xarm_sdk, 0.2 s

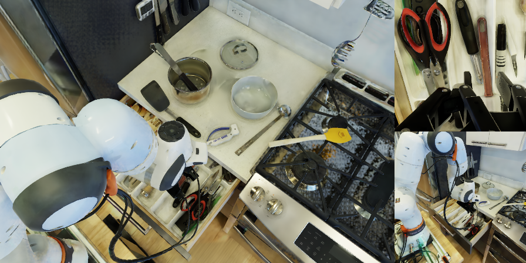R 453 -57 -3, 7 -3 -100, 5 100 -2, 36. Camera 232 -321 979, 34 31 -89, 68 -74 0
arm.set_servo_cartesian([453.2, -57.3, -2.6, -178.7, 4.1, 177.5])
arm.set_gripper_position(346)

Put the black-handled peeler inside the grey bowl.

arm.set_servo_cartesian([418.9, -63.4, -18.8, -178.9, 5.6, 176.5])
arm.set_gripper_position(345)
